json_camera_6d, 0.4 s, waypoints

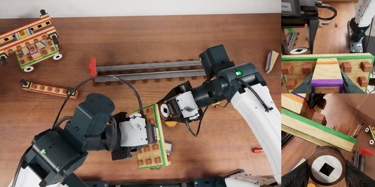R 68 47 648, -82 36 45, -41 -91 1, 51. L 16 105 582, 79 8 61, 13 95 -29, 31. Camera 898, -1 -35 -94
{"right": {"position": [0.068, 0.047, 0.648], "rotation": [-0.412, 0.176, -0.894, -0.405, -0.914, 0.007], "gripper": 0.051}, "left": {"position": [0.016, 0.105, 0.582], "rotation": [0.599, -0.311, -0.738, 0.133, 0.947, -0.291], "gripper": 0.031}}

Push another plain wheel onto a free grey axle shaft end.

{"right": {"position": [0.067, 0.053, 0.664], "rotation": [-0.437, 0.207, -0.876, -0.458, -0.889, 0.018], "gripper": 0.010}, "left": {"position": [0.027, 0.110, 0.554], "rotation": [0.513, -0.221, -0.830, 0.020, 0.969, -0.246], "gripper": 0.000}}
